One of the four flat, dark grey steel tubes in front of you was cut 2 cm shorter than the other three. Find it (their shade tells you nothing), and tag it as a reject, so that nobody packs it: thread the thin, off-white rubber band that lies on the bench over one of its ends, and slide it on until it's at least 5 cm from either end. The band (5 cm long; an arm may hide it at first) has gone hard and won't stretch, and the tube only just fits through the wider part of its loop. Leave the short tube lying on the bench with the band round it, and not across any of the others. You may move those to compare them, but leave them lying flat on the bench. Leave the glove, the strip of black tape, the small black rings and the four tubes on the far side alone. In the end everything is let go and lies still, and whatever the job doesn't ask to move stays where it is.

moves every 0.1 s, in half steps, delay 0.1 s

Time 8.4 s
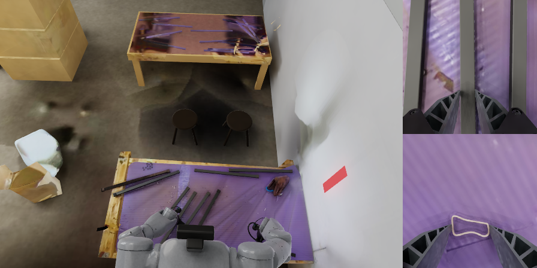C557 R603910327501600501556499583046e590775295 L472909352513597520585500447020e434786299

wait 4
R500474500502500502490 L502478498500502500490
R500448500504500504490 L502454498502504498490
R502432502514494517490 L507444491505516492490
R502428504520490526490 L511446483507528487490
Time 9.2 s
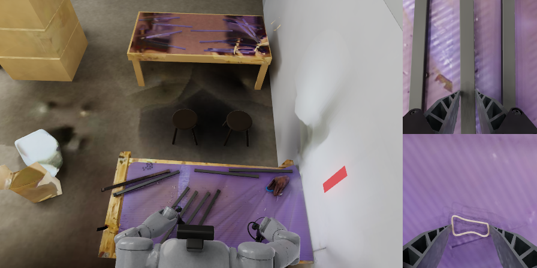C557 R600904328497600503555499584046e597770292 L473903352515597521583499444020e429785297

R502430498520490526490 L514446477507534485490
R498432498522490526490 L514446479507534485490
R490432499522490526490 L514446479509534487490
R488432497522490526490 L515444485509534487490
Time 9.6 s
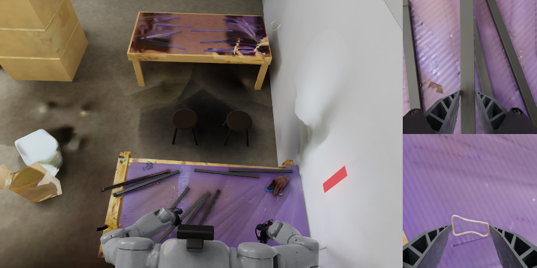C557 R598890329475595518548496588046e609759285 L477892348530593520567494426020e416779295

R484432501523488528490 L517442482509534485490
R482432502521488528490 L515442485509534485490
R478434502522490526490 L515444483509534485490
R476434502522490526490 L515444485509532485490
